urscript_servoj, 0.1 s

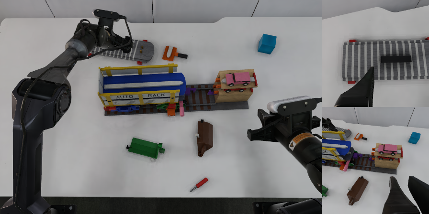R joints 14 44 -21 -12 20 13, 242 -262 236, 75 15 -64, 19 -98 -1, 24. L joints -14 142 -113 0 34 -1, 581 165 71, 49 -11 -86, -22 -98 0, 95. Camera 11 5 845, 38 0 -92, -2 -100 -1
servoj([0.2392, 0.7761, -0.3743, -0.2161, 0.3518, 0.2210]) # right
rq_move(194) # right
servoj([-0.2445, 2.4863, -1.9690, 0.0032, 0.5921, -0.0175]) # left
rq_move(10) # left

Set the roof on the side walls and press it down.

servoj([0.2385, 0.7761, -0.3743, -0.2151, 0.3518, 0.2198]) # right
rq_move(197) # right
servoj([-0.2395, 2.5000, -1.9917, 0.0153, 0.5999, -0.0307]) # left
rq_move(8) # left
